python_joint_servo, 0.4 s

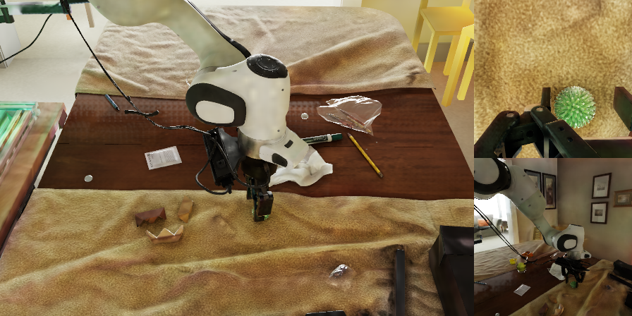R joints -2 45 -6 -96 6 139 -25, 662 -83 35, -3 0 -100, -27 96 1, 62. Camera 661 -840 834, -4 75 -66, 100 5 0
arm.servo_j([-0.035, 0.786, -0.104, -1.675, 0.098, 2.421, -0.432])
arm.gripper.move(0.062)

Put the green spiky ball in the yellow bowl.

arm.servo_j([-0.044, 0.812, -0.097, -1.649, 0.102, 2.448, -0.437])
